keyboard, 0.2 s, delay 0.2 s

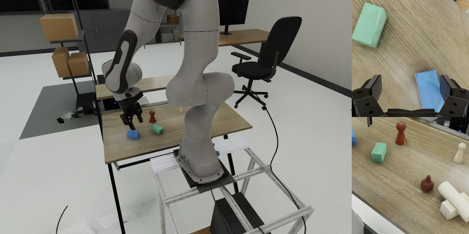R -200 596 805, 31 94 -15, -38 -2 -93, 66. Camera 663, 0 57 82, 100 0 0

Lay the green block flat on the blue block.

> d15 f13 w4 e4
